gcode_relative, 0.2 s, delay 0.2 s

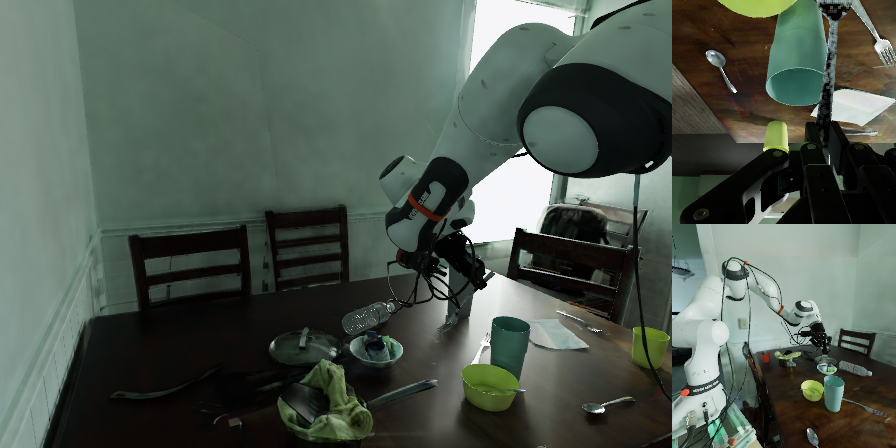R 324 472 248, 52 -39 -76, 55 83 -4, 13. Camera -563 163 573, 75 62 -22, 64 -77 2

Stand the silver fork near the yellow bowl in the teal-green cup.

G91 G1 X24.4 Y-25.4 Z13.4 A-3.9 B-6.7 C2.0 S0.6
